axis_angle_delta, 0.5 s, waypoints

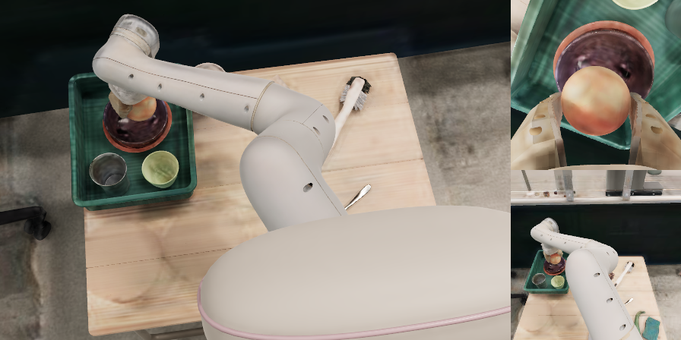R 769 221 134, 16 9 -98, -47 88 0, 79. Camera 54 110 1362, 38 -8 -92, -20 -98 0

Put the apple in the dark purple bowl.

position: 0.5 1.2 -0.5; rotation: 0.13 0.97 0.19 0.2; gripper: 3.9
